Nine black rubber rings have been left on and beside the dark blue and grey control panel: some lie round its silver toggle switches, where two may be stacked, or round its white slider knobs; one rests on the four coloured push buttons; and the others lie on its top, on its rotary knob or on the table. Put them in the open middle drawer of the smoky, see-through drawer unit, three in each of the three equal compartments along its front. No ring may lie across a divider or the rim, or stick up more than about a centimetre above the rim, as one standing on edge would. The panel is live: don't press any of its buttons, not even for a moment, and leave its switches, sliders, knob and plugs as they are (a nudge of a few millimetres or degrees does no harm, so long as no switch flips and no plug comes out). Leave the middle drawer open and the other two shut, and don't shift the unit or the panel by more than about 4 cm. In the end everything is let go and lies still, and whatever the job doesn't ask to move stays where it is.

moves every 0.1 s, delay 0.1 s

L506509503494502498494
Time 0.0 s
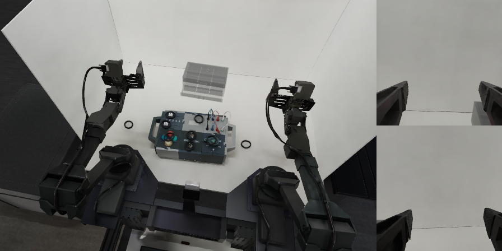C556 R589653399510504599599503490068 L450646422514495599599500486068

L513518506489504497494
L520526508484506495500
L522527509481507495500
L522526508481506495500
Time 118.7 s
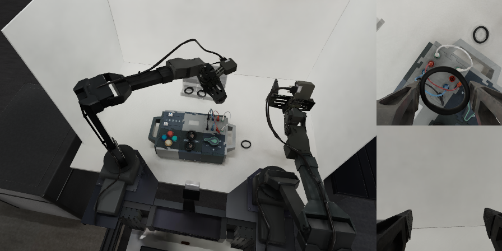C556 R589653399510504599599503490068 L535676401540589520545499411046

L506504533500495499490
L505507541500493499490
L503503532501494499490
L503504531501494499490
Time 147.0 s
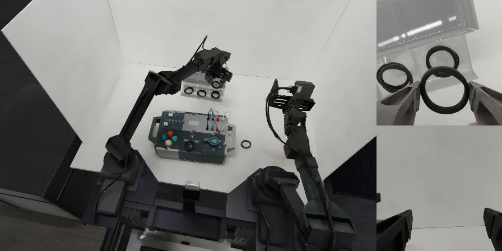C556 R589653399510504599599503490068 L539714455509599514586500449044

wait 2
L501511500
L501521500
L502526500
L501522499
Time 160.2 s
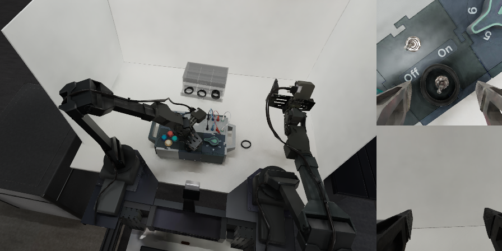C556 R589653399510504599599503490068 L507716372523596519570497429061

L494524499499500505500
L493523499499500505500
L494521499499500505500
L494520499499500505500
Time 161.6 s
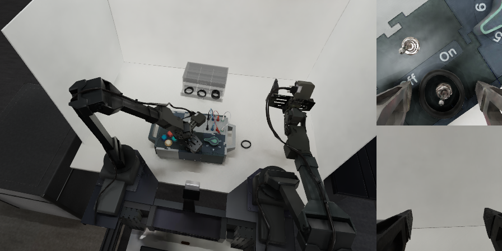C556 R589653399510504599599503490068 L507722372523595519571497429061

L493513499499501505500
L493513499499501505500
L493513498499501505500
L493513498499501505500
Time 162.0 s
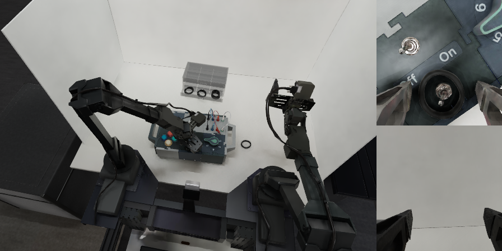C556 R589653399510504599599503490068 L507722372523595519571497429061

L493513498498500505500
L493513498498500505500
L493513499499500505500
L494513499499501505500
L493513499499501505500
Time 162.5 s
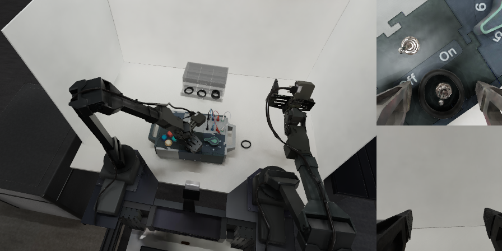C556 R589653399510504599599503490068 L507723372523595519571497429061

L494513498499500505500
L493513498499500505500
L493513498498501505500
L493513498498501505500
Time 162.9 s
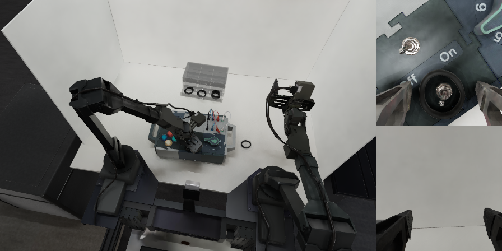C556 R589653399510504599599503490068 L507723372523595519571497429061

L493513499499500505500
L494512499499500505500
L493512499499500505500
L493512499499500505500
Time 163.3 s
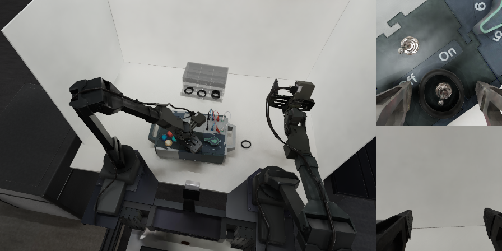C556 R589653399510504599599503490068 L507723372523595519570498429061

L493512499499500505500
L491513499499500505500
L490514498498500505500
L491513498498500505500
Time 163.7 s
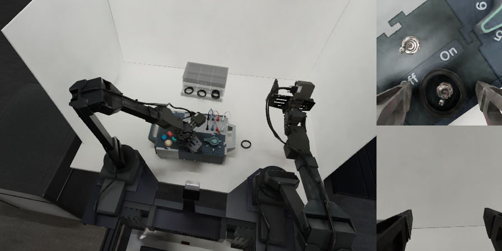C556 R589653399510504599599503490068 L507723372522596519570498429061

L492512498499500504500
L492512499499500504463
L493511499499501504463
L493511499499500505477
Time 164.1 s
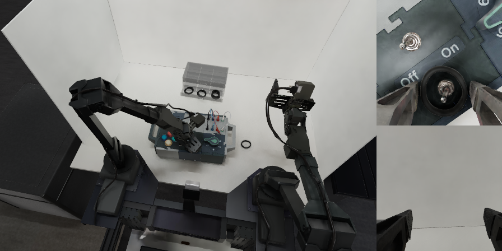C556 R589653399510504599599503490068 L506723372522596519570498429045

L493511499499500505482
L494511499499500504482
L494511499499500504482
L499500501499500502490
L503490502500500500490
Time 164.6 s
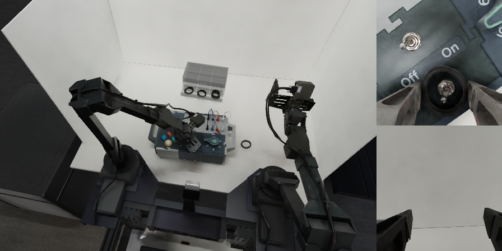C556 R589653399510504599599503490068 L506723372522596519570498429043

L503487502
L501488502
L500491501
L500491501499501503490
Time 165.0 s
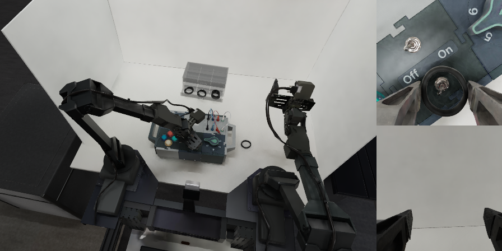C556 R589653399510504599599503490068 L507716372525595520571496429043

L499491500499500503490
L499490501499500503490
L500488506499500503490
L500487511499500503490
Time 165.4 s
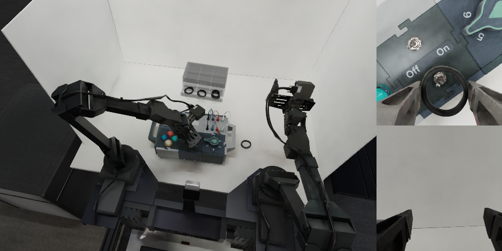C556 R589653399510504599599503490068 L507710372525595520570496429043

L500490525500499504490
L500493536500498504490
L499499533499497504490
L499504535498497504490
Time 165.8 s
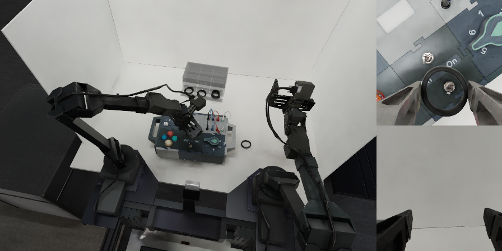C556 R589653399510504599599503490068 L507704379525595521570497429043

L500506538498497504490
L500506542498496504490
L500508544498496504490
L501510544498497504490
